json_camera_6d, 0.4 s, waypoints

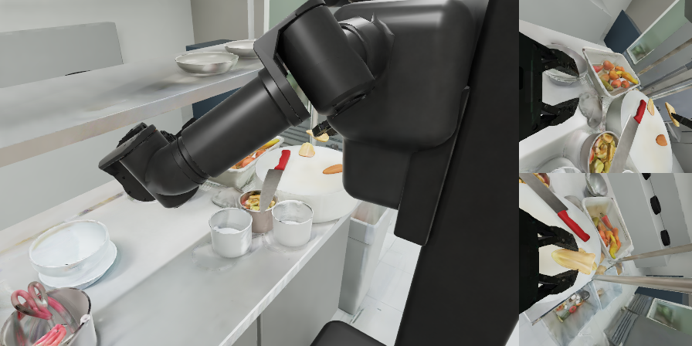R 215 -131 1239, -42 36 83, 86 -12 49, 45. L -195 -3 1127, 29 23 93, 63 68 -37, 55. Camera 685, -1 -87 -48
{"right": {"position": [0.215, -0.131, 1.239], "rotation": [-0.279, -0.924, 0.262, 0.863, -0.122, 0.491], "gripper": 0.045}, "left": {"position": [-0.195, -0.003, 1.127], "rotation": [0.716, -0.695, -0.056, 0.633, 0.682, -0.367], "gripper": 0.055}}

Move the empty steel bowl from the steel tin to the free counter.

{"right": {"position": [0.215, -0.131, 1.239], "rotation": [-0.279, -0.924, 0.263, 0.863, -0.121, 0.491], "gripper": 0.040}, "left": {"position": [-0.234, 0.009, 1.131], "rotation": [0.780, -0.626, 0.029, 0.593, 0.723, -0.354], "gripper": 0.056}}
